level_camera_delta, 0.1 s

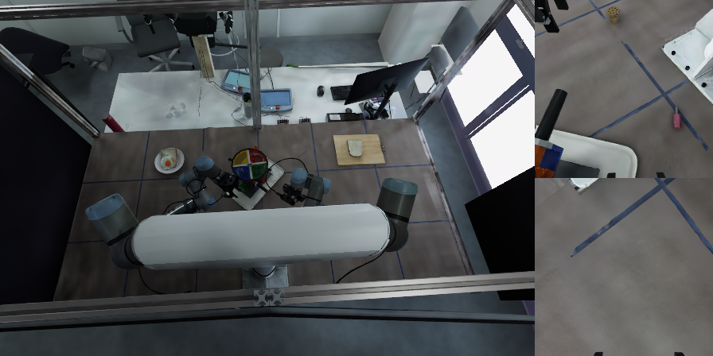R 148 1470 555, -1 100 0, -83 -1 56, 62. L -172 1406 557, 45 88 -16, -43 6 -90, 35. Camera 1651, 0 91 42, 100 0 0

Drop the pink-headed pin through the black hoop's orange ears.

R512511485500487499501 L503520484497501497499
